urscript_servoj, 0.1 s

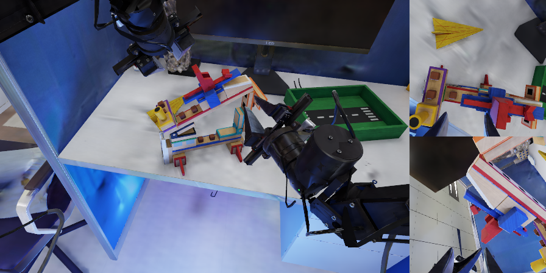R joints 37 76 22 62 16 117, 334 -95 234, 92 38 10, -11 49 -87, 28. L joints -37 105 117 -66 -19 -65, 392 69 289, 60 -11 -79, 41 -81 42, 33. Camera -57 8 536, 71 -2 -71, 0 -100 3
servoj([0.6441, 1.3334, 0.3906, 1.0871, 0.2820, 2.0425]) # right
rq_move(173) # right
servoj([-0.6460, 1.8321, 2.0401, -1.1577, -0.3283, -1.1362]) # left
rq_move(159) # left

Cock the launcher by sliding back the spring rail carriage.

servoj([0.6759, 1.3626, 0.4480, 1.0798, 0.2947, 2.2112]) # right
rq_move(174) # right
servoj([-0.5665, 1.8467, 2.0548, -1.2589, -0.1361, -1.1668]) # left
rq_move(156) # left
